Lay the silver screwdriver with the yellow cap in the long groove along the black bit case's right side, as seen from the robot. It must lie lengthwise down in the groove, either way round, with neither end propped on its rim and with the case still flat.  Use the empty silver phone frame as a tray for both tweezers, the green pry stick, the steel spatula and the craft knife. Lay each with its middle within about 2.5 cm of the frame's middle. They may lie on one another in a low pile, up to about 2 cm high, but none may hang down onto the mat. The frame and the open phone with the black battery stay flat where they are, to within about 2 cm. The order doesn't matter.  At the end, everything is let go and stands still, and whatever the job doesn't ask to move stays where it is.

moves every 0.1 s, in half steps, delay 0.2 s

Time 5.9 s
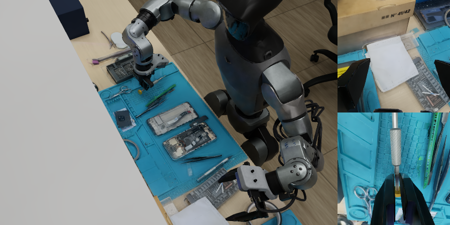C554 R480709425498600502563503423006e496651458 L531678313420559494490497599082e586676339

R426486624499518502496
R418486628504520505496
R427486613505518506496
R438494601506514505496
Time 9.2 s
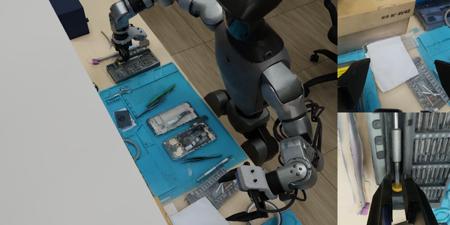C554 R460710458500600502550501413010e495640458 L531678313420559494490497599082e586676339

R504502505
hold
hold
hold
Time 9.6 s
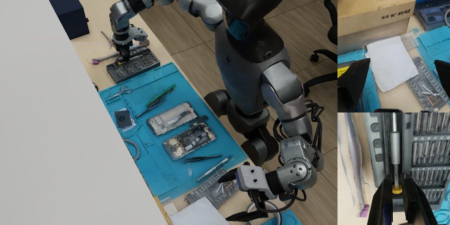C554 R461711458501600502549501413010e495639458 L531678313420559494490497599082e586676339

hold
hold
hold
hold
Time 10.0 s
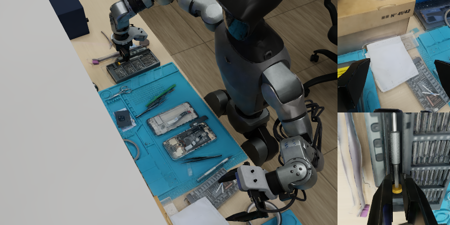C554 R461710458501600502549501413010e495639458 L531678313420559494490497599082e586676339

hold
R500488500
R500476500
R523472480
R545476457
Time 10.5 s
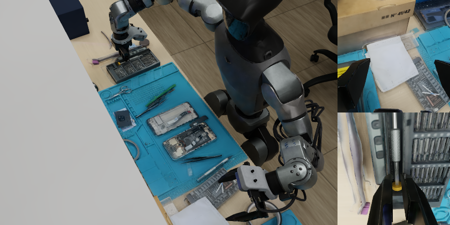C554 R460709457499600501549501413010e495638458 L531678313420559494490497599082e586676339

R574486418498490496513
R588496394497480498513
R600502378495474496508
R605504374495474496500
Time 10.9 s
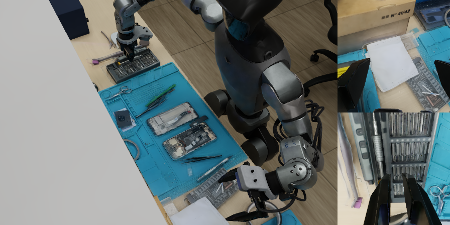C554 R467705451498600503550504414017e498634461 L531678313420559494490497599082e586676339

R597506388495476496500
R593508397496478495500
R574518418498482496500
R561526436498486496500
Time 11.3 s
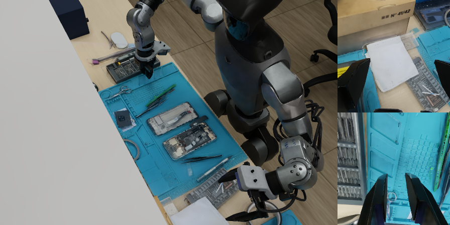C554 R483706432498600502563503422022e498634461 L531678313420559494490497599082e586676339

R540524460498492499500
R531518473498494499500
R520508487
R516504492
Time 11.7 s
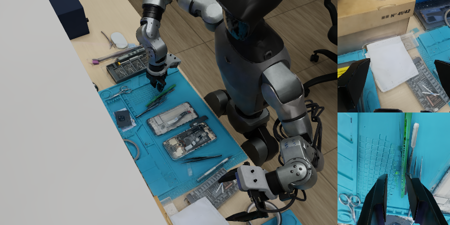C554 R491710421498600501568502427022e494638457 L531678313420559494490497599082e586676339

R512502497
R512502497
R512500497
R512500497
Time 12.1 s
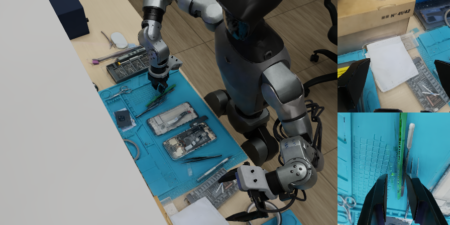C554 R492711421498600501569503427022e494639456 L531678313420559494490497599082e586676339

R510500497
R504500498
hold
hold
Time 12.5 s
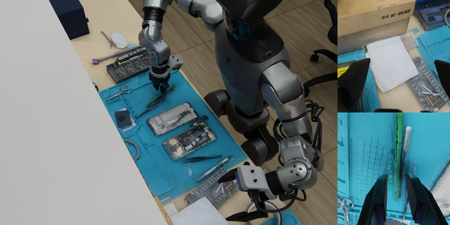C554 R493711420499600501569501428022e494639456 L531678313420559494490497599082e586676339

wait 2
R501506498500502500492
R500510500501502498492
R499514502500502500495
R496516505
R495516504
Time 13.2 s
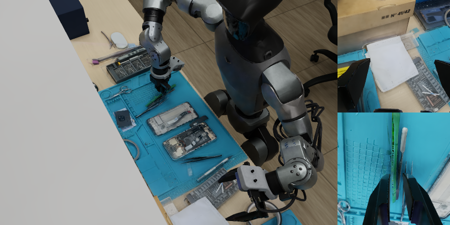C554 R494712420500600501569500427015e494640456 L531678313420559494490497599082e586676339

R492510504
R490506507
R489504512
R488504513
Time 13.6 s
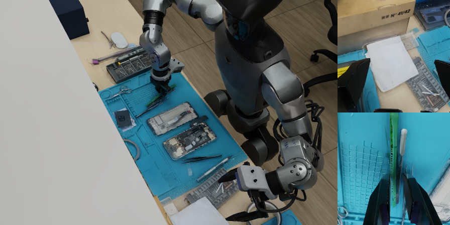C554 R494714420501600500568499427015e494641456 L531678313420559494490497599082e586676339

R492506511
R493508510
R494510508
R494510505
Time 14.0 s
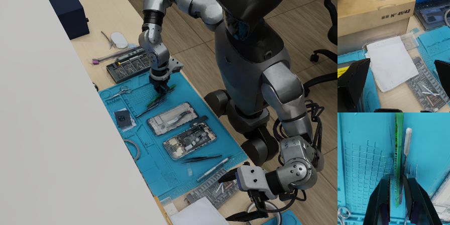C554 R493714421501600500568499427015e494641456 L531678313420559494490497599082e586676339

R495510504
R500500500500500500500
hold
R500498500
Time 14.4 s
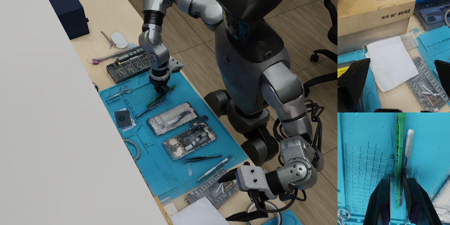C554 R493715421501600500568499427014e494641456 L531678313420559494490497599082e586676339

R496500502
R496502502500500503487
R496502502500500503487
R495502504502500501494
R496502502502500501494
R498502503502500501494
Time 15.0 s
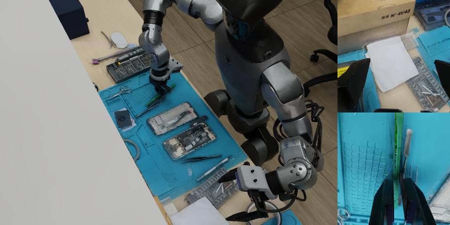C554 R494715421501600499568499427008e494641456 L531678313420559494490497599082e586676339

hold
hold
hold
R499486502
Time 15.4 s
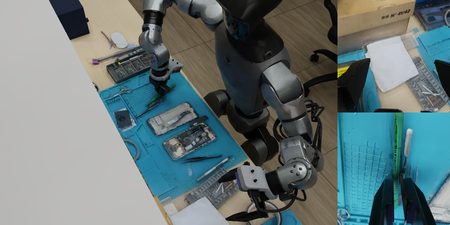C554 R494715421501600499568499427008e494641456 L531678313420559494490497599082e586676339

R500472503
R510452477500508500494
R529440449500514497494
R545458411498524496494
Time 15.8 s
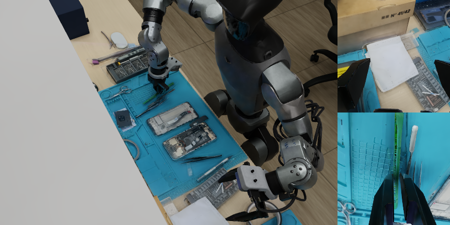C554 R492712421498600501568502426008e494640456 L531678313420559494490497599082e586676339

R554478393498530496494
R551498396500530497494
R538502411503530500494
R522520441500520500494
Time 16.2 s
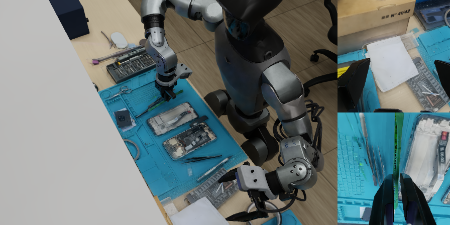C554 R500707406500600500559501420008e490642448 L531678313420559494490497599082e586676339

R507534465499512502494
R496534489500506503494
R494526491
R496512495498500503514
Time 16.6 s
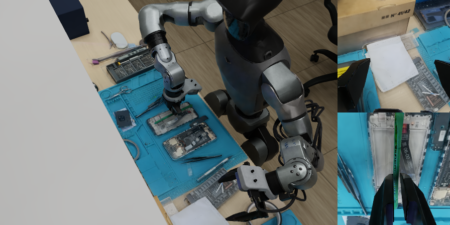C554 R505711397501600502550501414008e488649437 L531678313420559494490497599082e586676339

R499504494
R499498494
R502498494497498500492
R502496494496498499491
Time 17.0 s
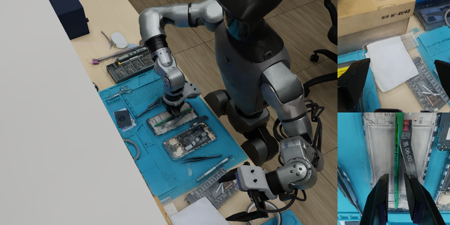C554 R504713397500600503549502413019e488650436 L531678313420559494490497599082e586676339

R502496494497498500494
R501496496
R501498496
hold
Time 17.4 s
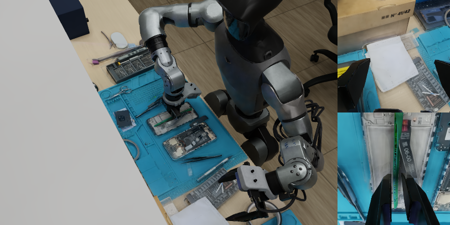C554 R504713396500600502550502413012e488650436 L531678313420559494490497599082e586676339

hold
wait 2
R500488500
R500478500
R481464508501494498500
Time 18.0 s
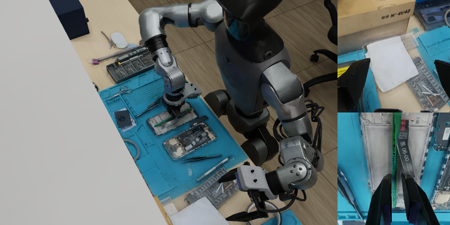C554 R504713396500600501550501414012e488650437 L531678313420559494490497599082e586676339

R466458519501490496500
R439474531501482496516
R421496538501476496516
R425512536502476497510
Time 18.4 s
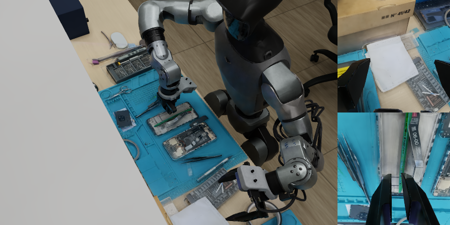C554 R499707397498600501554502416014e487645439 L531678313420559494490497599082e586676339

R431520535503478500500
R452518527503486500500
R464514521502490501500
R480508513
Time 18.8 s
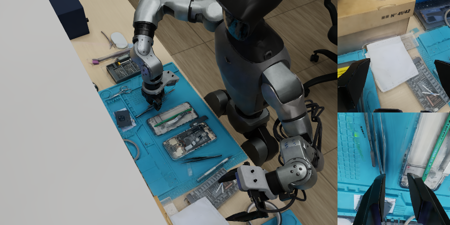C554 R488709402500600500565500424027e488642442 L531678313420559494490497599082e586676339

R491504508
R496502505
hold
hold
